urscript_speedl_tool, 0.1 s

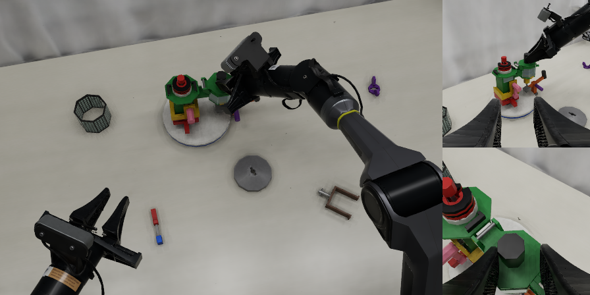R 14 831 535, -62 64 45, 59 1 80, 33. L -169 738 247, 39 17 90, 92 0 -40, 27. Camera 986, 0 91 42, 100 0 0

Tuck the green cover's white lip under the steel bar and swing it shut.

speedl(in_tool([0.006, -0.008, -0.124, -0.02, 0.02, -0.02]), a=5) # right
rq_move(171) # right
speedl(in_tool([-0.069, -0.017, 0.144, 0.17, -0.96, -0.42]), a=5) # left
rq_move(184) # left
